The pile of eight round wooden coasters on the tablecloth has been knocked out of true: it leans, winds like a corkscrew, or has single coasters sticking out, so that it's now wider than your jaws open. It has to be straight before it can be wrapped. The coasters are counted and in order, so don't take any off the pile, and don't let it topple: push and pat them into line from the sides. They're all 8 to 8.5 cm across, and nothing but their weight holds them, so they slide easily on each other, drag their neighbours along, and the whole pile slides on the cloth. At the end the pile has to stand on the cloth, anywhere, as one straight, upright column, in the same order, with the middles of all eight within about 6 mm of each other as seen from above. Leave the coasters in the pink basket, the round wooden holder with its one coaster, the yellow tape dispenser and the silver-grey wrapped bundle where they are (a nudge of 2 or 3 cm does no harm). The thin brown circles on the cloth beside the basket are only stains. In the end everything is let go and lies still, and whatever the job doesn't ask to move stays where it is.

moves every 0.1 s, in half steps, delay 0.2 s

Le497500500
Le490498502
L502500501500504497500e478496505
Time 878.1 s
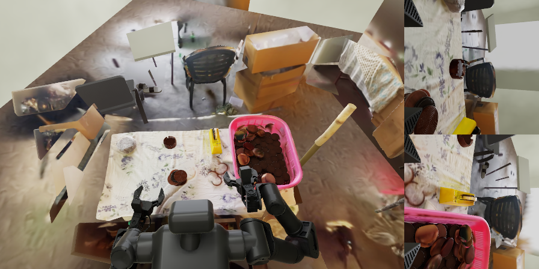C555 R546765382486557581598498519108e608769291 L431803377513527595599499487108e415776229

L504500501498506496500e464494508
L500500503497508497500e453490512
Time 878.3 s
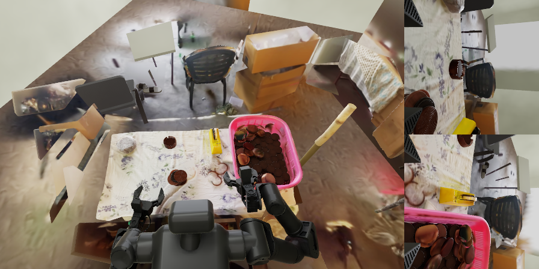C555 R546765382486557581598498519108e608769291 L431803377514527595599498486108e414776230

L502500504498508496500e444488516
L499502507497508495500e438484520
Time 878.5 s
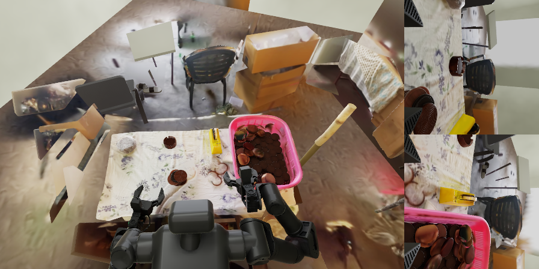C555 R546765382486557581598498519108e608769291 L432802377517527595599496484108e410775231

L499502507494510495500e430480527
L498500509495510496500e424474533
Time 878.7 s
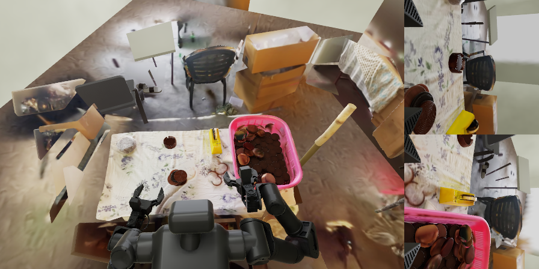C555 R546765382486557581598498519108e608769291 L432802377520528594598494481108e404774232

L498500511494512495500e419468539
L498502514490512494500e417464547
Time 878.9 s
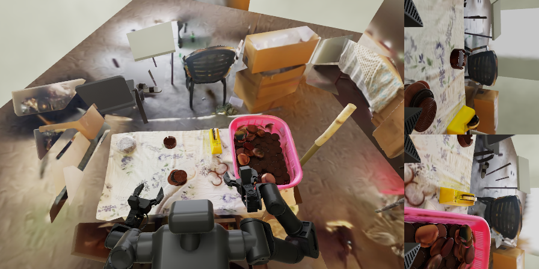C555 R546765382486557581598498519108e608769291 L432802378524529593597491477108e396771235

L496498517490510497500e418458556
L497498521489510498500e418450564
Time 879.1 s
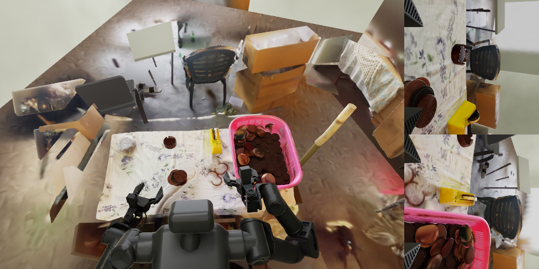C555 R546765382486557581598498519108e608769291 L433802379529531590595487473108e388768240

L499500523484510497500e421444574
L501498527484510497500e427438582
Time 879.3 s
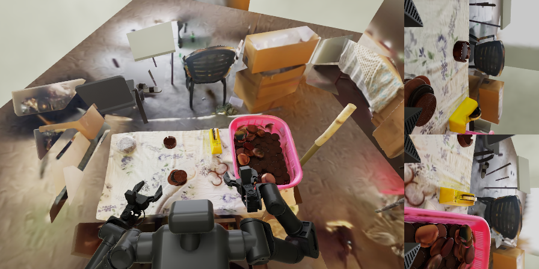C555 R546765382486557581598498519108e608769291 L433802381533534588594484471108e379763246

L502496531483508498500e434434589
L503500534482506500500e444428597
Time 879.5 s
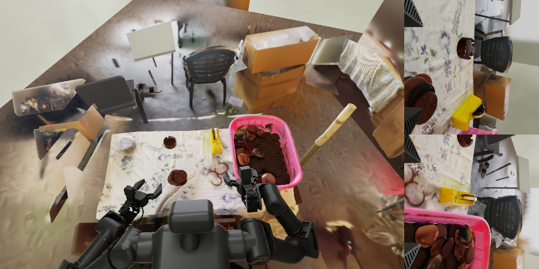C555 R546765382486557581598498519108e608769291 L433802384537539584593480468108e371757254

L508496536482506503500e455424601
L511500536479506503500e465422605
